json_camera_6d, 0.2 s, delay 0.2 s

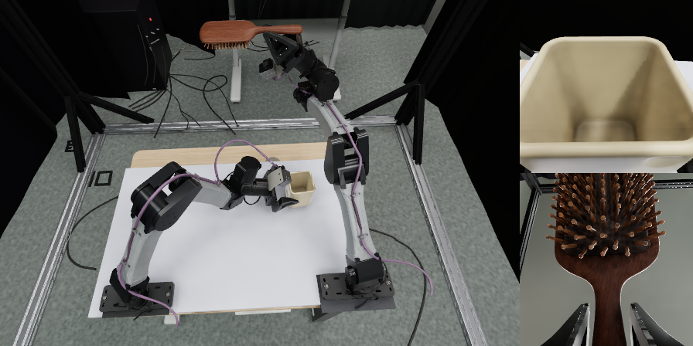R 20 -339 681, -76 -34 -55, 2 84 -54, 26. L 105 53 930, 94 7 33, 13 84 -53, 90. Camera 887, -1 -53 -85
{"right": {"position": [0.020, -0.339, 0.681], "rotation": [-0.647, 0.423, 0.635, 0.018, 0.840, -0.542], "gripper": 0.026}, "left": {"position": [0.105, 0.053, 0.930], "rotation": [0.317, -0.544, -0.777, 0.126, 0.836, -0.534], "gripper": 0.090}}

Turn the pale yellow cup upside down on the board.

{"right": {"position": [0.020, -0.339, 0.681], "rotation": [-0.647, 0.422, 0.635, 0.018, 0.841, -0.540], "gripper": 0.000}, "left": {"position": [0.109, 0.054, 0.935], "rotation": [0.308, -0.557, -0.772, 0.152, 0.829, -0.538], "gripper": 0.090}}
